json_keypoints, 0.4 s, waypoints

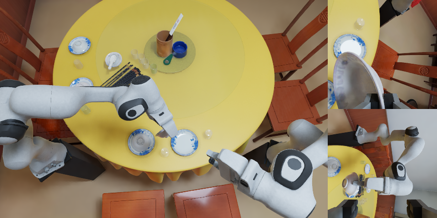R -106 -151 568, 54 78 -32, 18 26 95, 57. L 48 -7 371, -42 -35 -84, -71 -45 55, 4. Camera -225 -5 1264, 39 2 -92, 1 -100 -1
{"right": {"points": [-171.1, -244.6, 606.4, -112.5, -161.5, 531.8, -98.9, -141.2, 605.0]}, "left": {"points": [98.5, 35.2, 471.3, 39.9, -12.8, 377.4, 56.8, -2.0, 364.4]}}

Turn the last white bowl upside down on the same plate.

{"right": {"points": [-168.6, -241.7, 600.2, -110.3, -158.9, 524.5, -96.3, -138.0, 599.7]}, "left": {"points": [99.9, 96.2, 522.9, 34.6, 31.7, 444.9, 45.6, 40.6, 430.8]}}
